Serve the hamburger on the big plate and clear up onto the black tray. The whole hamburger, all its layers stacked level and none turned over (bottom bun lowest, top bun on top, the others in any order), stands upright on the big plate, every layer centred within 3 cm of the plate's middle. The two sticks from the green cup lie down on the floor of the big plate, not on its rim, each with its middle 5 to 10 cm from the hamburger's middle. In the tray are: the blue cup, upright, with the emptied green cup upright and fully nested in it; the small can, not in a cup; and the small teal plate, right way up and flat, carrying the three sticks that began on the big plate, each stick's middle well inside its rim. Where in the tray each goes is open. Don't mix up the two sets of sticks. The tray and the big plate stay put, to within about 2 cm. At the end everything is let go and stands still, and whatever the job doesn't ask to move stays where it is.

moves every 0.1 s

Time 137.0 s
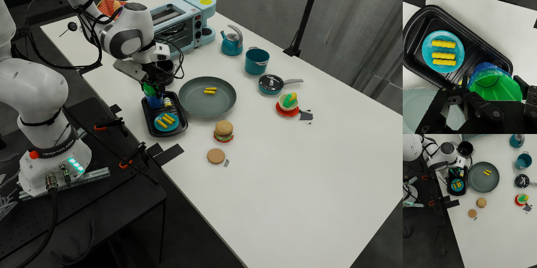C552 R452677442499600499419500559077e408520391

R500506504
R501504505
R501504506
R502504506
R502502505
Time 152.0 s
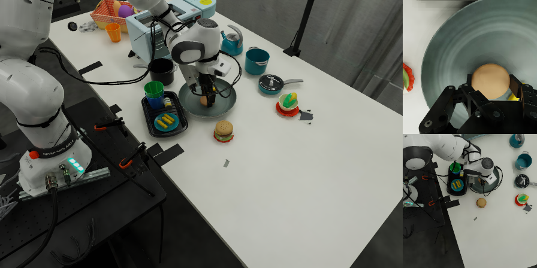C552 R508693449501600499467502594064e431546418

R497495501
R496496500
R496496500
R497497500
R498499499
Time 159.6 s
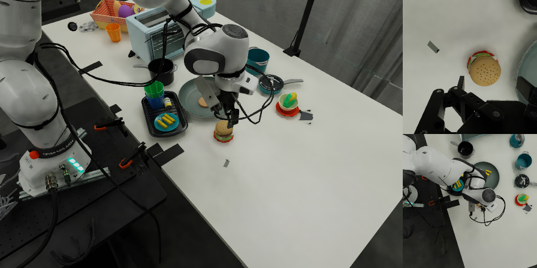C552 R523675407499600500461500592088e435534398

R503502500
R504510499
R505518499
R506527499
R507534501
R507537503
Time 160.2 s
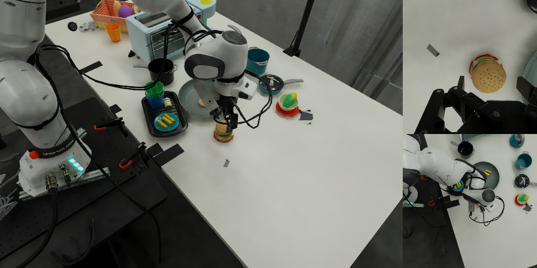C552 R523682406499600498462502593088e437537400

R508538504
R508528504502498499500
R508524504503498499500
R508520504503499499500
R508515505504499498500
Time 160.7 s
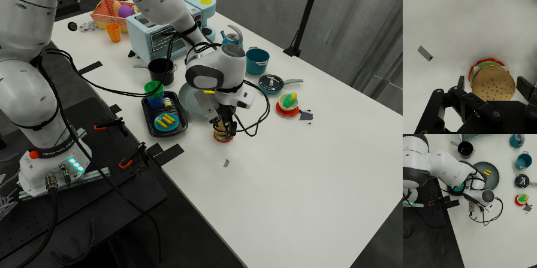C552 R523691405498600497462502592088e442543403

R507514504504499498500
R507513505504499498500
R506513505503499499500
R506512505503499499500
R505512505503499499500
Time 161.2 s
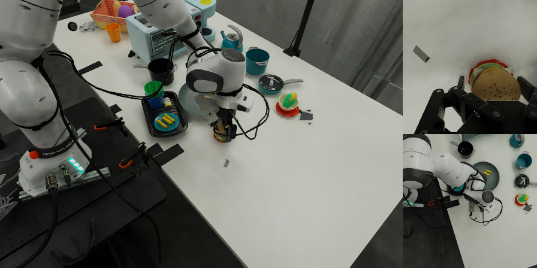C552 R523695405498600497462502592088e444545404

R504512504503499499500
R503512503504499498500
R504510503504499498500
R504507503504499498500
R504505504503499499500
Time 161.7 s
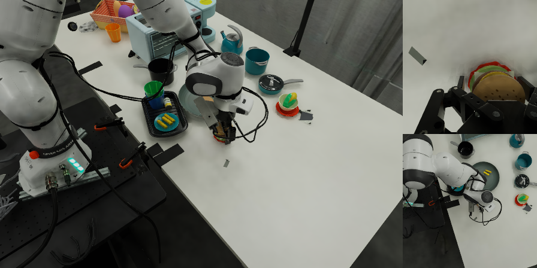C552 R523698405498600497462502592088e445547404

R504503504503499499500
R504503505503499499500
R504503505503499499500
R504502504503499499500
R503502502502499499460
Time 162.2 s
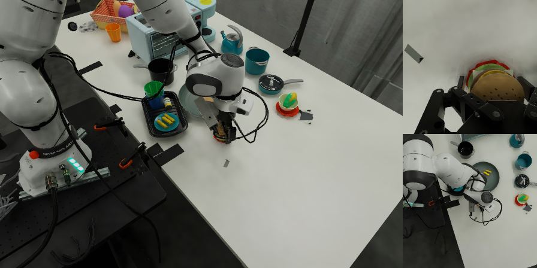C552 R523698406499600499461501592086e446547404

R502501500501500499460
R501501500500500500460
R499501500500500500460
R499501501500500500460
R499501501500500500460
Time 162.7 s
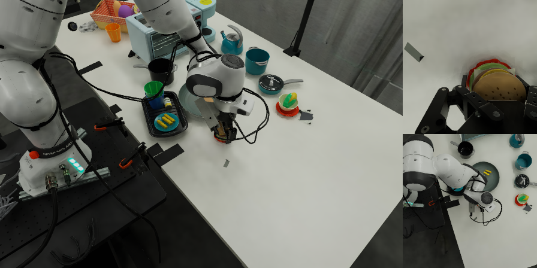C552 R524698406500600500461500592078e446547403

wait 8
R498491500
R496482499
R495470505500499500490
R494459511500497500490
R490452518500496501490
R484449522499496502490
R479457526499495502490
